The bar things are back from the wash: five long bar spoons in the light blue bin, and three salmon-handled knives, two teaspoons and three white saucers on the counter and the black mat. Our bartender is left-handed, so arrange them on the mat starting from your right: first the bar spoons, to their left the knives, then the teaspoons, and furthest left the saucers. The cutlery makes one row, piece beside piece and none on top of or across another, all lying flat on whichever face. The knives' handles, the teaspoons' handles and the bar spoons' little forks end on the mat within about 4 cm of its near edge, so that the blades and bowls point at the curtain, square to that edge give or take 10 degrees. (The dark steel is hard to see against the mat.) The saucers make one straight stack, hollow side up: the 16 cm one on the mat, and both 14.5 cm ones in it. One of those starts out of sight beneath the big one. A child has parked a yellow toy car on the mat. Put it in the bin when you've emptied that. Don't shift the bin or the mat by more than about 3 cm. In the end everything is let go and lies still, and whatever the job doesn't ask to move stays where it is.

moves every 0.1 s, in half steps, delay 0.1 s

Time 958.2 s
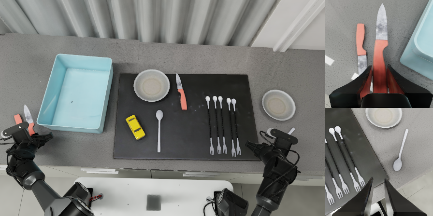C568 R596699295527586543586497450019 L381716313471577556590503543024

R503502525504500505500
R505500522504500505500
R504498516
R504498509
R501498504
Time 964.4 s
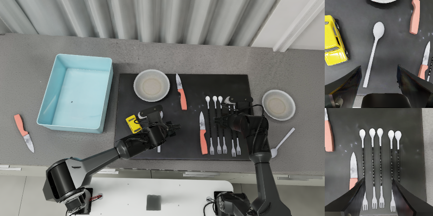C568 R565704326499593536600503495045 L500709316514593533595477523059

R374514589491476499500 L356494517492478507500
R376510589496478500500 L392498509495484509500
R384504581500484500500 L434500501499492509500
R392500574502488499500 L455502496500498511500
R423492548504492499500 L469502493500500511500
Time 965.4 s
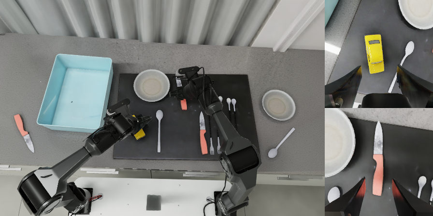C568 R529714356491595530599505515046 L477707319510595529591479537059

R506466483 L490502502
R506466483 L496502500
R505468485
R502474488
R501488493
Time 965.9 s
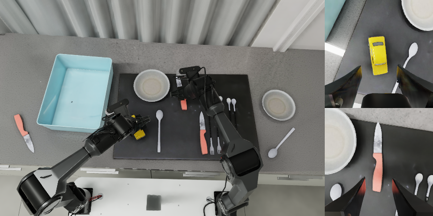C568 R529710354491595531599504515046 L476707319508595529591481537059

R501496497
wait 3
R498518501497498497500 L503514507496494501500
R496534501492498497500 L504528516493490505500
R492566501485498495500 L509556527489484509500
R487596501477496496500 L512578536484478513500
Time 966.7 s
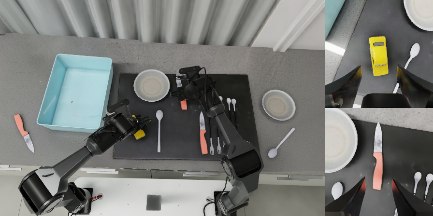C568 R529711354492595530599504515046 L476710320506596527591483539059

R488598498477496496500 L511576528484482513500
R488584496480496497500 L509566518485488510500
R489560494485498500500 L506546510490494506500
R489544494487498501500 L507532506493496505500
R490534491490498502500 L506522504494496502500
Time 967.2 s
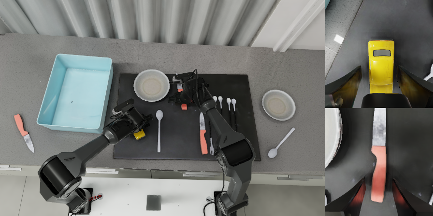C568 R528726353495598518599502516046 L477723323494598517588497547059

R489528489492496501500 L505516502494496502500
R492522490494496500500 L505510502
R493518492494498502500 L504504500
R493518492494498502460 L504500500499496498460
R493518492494498502460 L504500500499496498460
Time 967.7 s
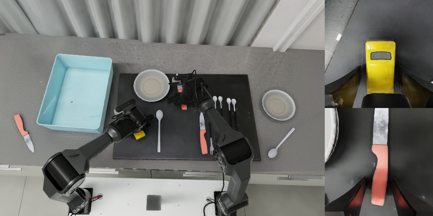C568 R528728353495599516599502516039 L477726324492599515588499548052

R491518493494498502468 L504500500499496498460
R491518493494498502475 L504500500499496498460
R493518492494500502475 L504500500499498498460
R493516492494500500475 L504500499499498498460
R493514494
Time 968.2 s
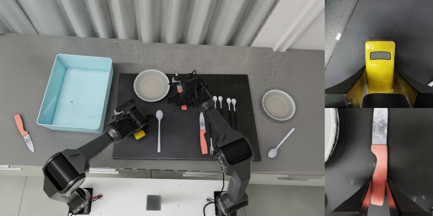C568 R528728353495599516599502517025 L477726324493599515587499549041

R493514494
R493512494
R493512494
R497500499500500500490 L500488500503502497490
R500488504504502500490 L500476500505504496490
R503456507512502504490 L502448499513504490490
R505426513521504504490 L502422499519504484490
R505416513522504506490 L501422502519504484490
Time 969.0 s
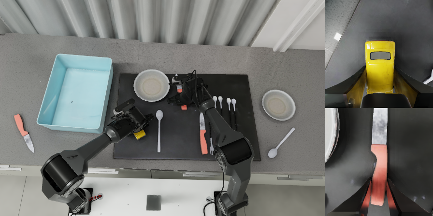C568 R528727353494598517599503517025 L477723324496598518587495549041

R507412512524504506490 L501434502516504487490
R508430514519502503490 L500460500510504494490
R510446513516502502490 L498476501507504497490
R509458511513502501490 L500484500506504498490
R509460511511502500490 L500486500506504498490
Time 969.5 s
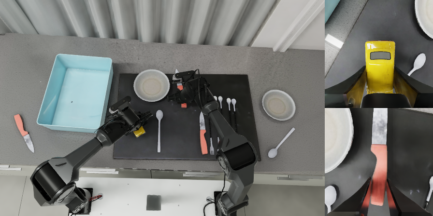C568 R527721353491597522598505517025 L478715324502597524586486549041

R509462511511502500490 L500488500504504499490
R509462511511502500490 L500488500504504499490
R508468510509502501490 L500492500
R507478506506502500490 L501494502
R508490503
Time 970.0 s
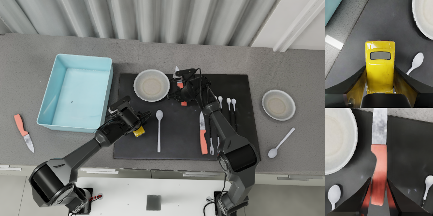C568 R527717354490596526598505517025 L477714324503597525587485548041

R507496501
R505500502
hold
hold
hold
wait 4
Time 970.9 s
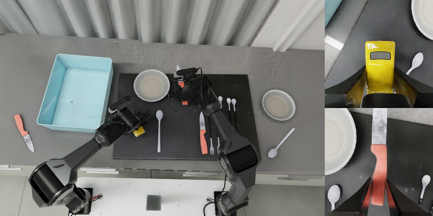C568 R528716355491596527599505516025 L477713324503597525587485547041

R500502485500502500490 L493488503504502499490
R503504471497504499490 L483476507506504498490
R507510432494512500490 L460442518515510494490
R508516402494516500490 L438416529522514491490
R510522369494518500490 L409398541527520493490
R512524353494520500490 L394394547529524497490
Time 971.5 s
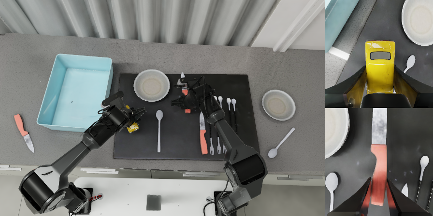C568 R531716343494597524600504509025 L471703327508594534589478539041

R513528350496518501490 L375426555523530510490
R514530352499514503490 L362458560516532519490
R513540376498508501490 L364516559502532525490
R512550396495504498490 L372558558491532525490
R508560434488502492490 L394602552481530518490
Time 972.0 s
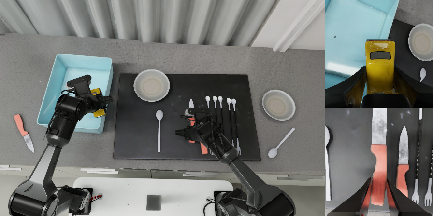C568 R534718313494597525600507497025 L442692338507590543597484519041

R505566464484500487490 L412634549476526514490
R504562483483498485490 L436636539476520505490
R503558490483496485490 L452624530477516501490
R504554490485496484490 L474598517479508496490
R504548490485496484490 L490582506480504493490
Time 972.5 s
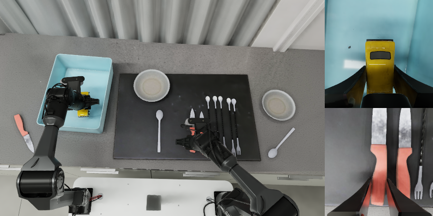C568 R535725306498598520600503495025 L424717346503597524600497502041

R504540490487496488490 L502562499484498492490
R505536491489496489490 L507550495485496491490
R505532491489496489514 L508536493490496491490
R505532491490498491510 L508530493490496491490
R503526492493498492508 L506524493492494490490
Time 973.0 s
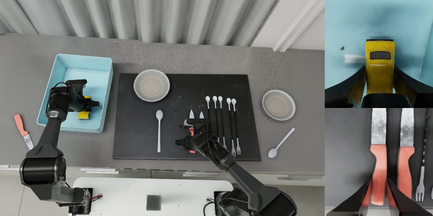C568 R535726306499598519600502496030 L424725345503598517600496501041

R503522492493496492500 L507518495494494491490
R502500495502498499500 L507514495494494491518
R499480498509498505500 L507512495497494493518
R503442501521496515500 L507506495499494492515
R506412504531496522500 L507500495499494492500
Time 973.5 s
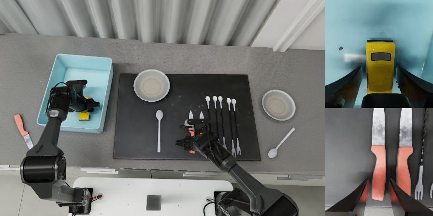C568 R535723306497597523600504496034 L424726345504599516600496501057

R548410500530484511500 L505484496504496494500
R587420497528476500500 L506468498511498496500
R609436493524472486500 L505430502525498497500
R610446488524474480500 L505400507534498499500
R581466491516480481500 L503398475532498500500
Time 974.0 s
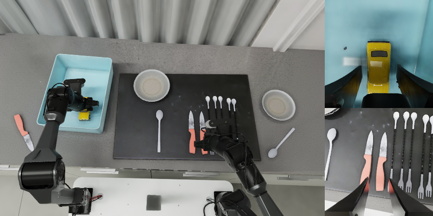C568 R553702305489588546599507511034 L424717346505596526600495501058

R552482496509486485500 L501408444526500500500
R523498504501492493500 L496422400520500503500
R506504509 L495434370517500504500
R496508510 L493440365519500505500
R492508512 L494444373522500506500
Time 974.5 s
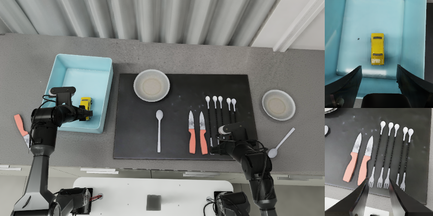C568 R560699303493586550599499516034 L424698329502590543600498499058

R492508512 L496464409519500505500
R492508512 L496480441514500503500
R494506511 L497498477
R496504510 L499508498
R497502510 L500512511
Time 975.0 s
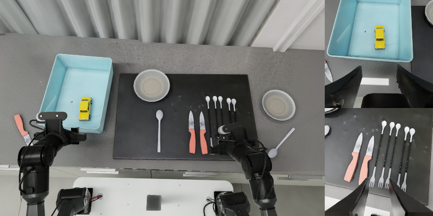C568 R559700304492587549599500517034 L423689311499583555600502499058

R499500507 L502514514
R500498504 L502512514
L502512514
L499510513
L501506513
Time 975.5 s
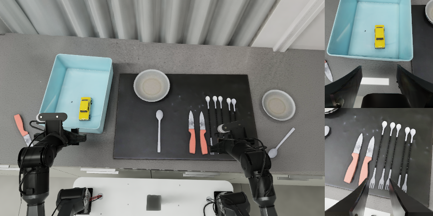C568 R559700304491586550599500517034 L423690311499583555600502499058

L502504510
L502504506
L501502504
hold
hold
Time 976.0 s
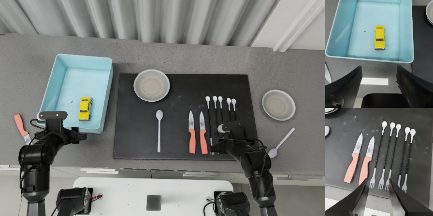C568 R559700304491586550599500517034 L423691312500584555600501499058

hold
hold
R520502501500510500500 L516504507498512505467
R539506500500520500500 L530508511496524510467
R586512500500544500500 L572516529494554528481
R626520497500564500500 L603524542495578541500
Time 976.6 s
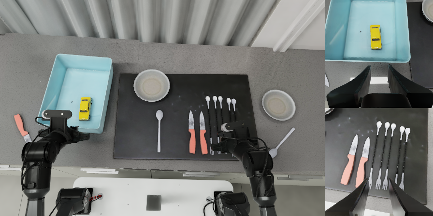C568 R566700305497586551600500505034 L429693314503586552599505485025

R657528493494580500500 L633526556501590556500
R671532491490584502500 L644526563508594562500
R677534491485580506500 L650524567517590564500
R680530492485576506500 L651524569525584563500
R674524492489566504500 L651518569533576560500
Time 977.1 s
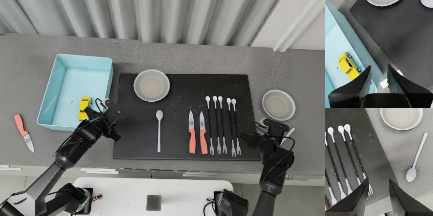C568 R597705305520589540589501454034 L457702325502588548566535433025

R665524492491558506500 L650514571538572558500
R624514491494540502500 L640508569540562551500
R585508492496526501500 L629500564541556544500
R542498492497512499500 L593484549536540531500
R516494491499506498500 L562472537531528522500
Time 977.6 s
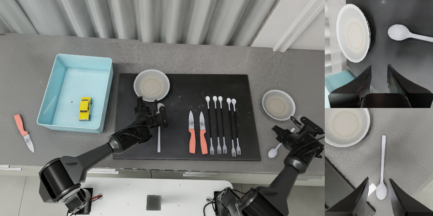C568 R625711305527593527569501428034 L489714338500578562512562422025

R501490491 L524456523524514512500
R496490491 L501448513519506505500
R496490491 L488444507516500502500
R496490491 L485444506515500500500
R497490493 L485444506515498500500
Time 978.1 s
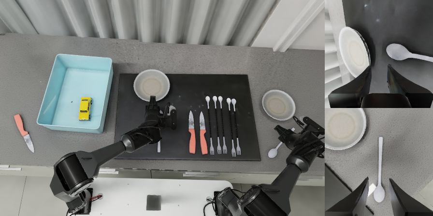C568 R626711305527593526568501427034 L496717341501575566500566425025

R497492493 L485444506515498500500
R496494495 L484450504513498501500
R496498495 L488462503508498499500
R497502497 L492480501
L496492500
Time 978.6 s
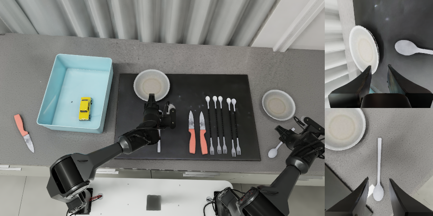C568 R626710304528592527568500427034 L495710342501570571500571430025

hold
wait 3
R503518503495500504500 L500510511
R507534506492500507500 L499520520
R513568512487502516500 L498536538501498502500
R519594516482502520500 L499552552
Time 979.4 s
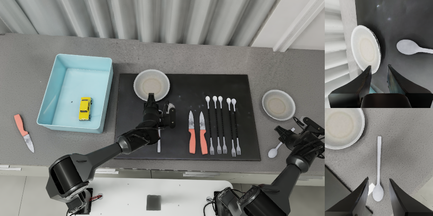C568 R626713305526593524568500427034 L494710342501570571500571430025

R518590512482502520500 L499552552
R512574508485502517500 L499544546500498500500
R508550503489502511500 L498530533
R507532501494502507500 L498522527
R507520501 L499516520499498498500
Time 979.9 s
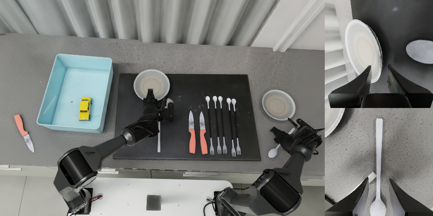C568 R628729305513598512567500426034 L493719351499570572500572430025

R506514500497500503500 L498514516
R504510500 L498510512
R502510499 L499508509
R499510498497500503465 L500508506
R499510498497500503465 L500508506
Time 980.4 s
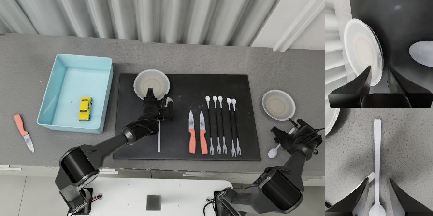C568 R629729306514598512566500425027 L493719352499570572500572430025

R499512496497500503480 L500508506499498498475
R499510496497500503494 L500508504500498500475
R499510496497500503494 L500506504500498500490
R499510496497500503494 L499504503
R497496499502500499494 L499504503
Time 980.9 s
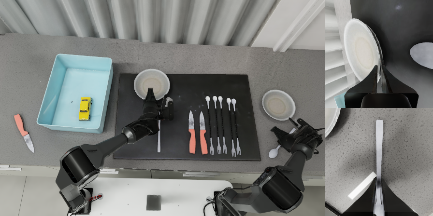C568 R629729306514598512566500425006 L493720353499569572501572431005

R496484500505498496494 L498504501
R494454502510498487494 L504492499502502499496
R495424504518498480494 L507482497504504500496
R498418505520498479494 L509452494513504499496
R499428507519498482494 L509424494522504500496
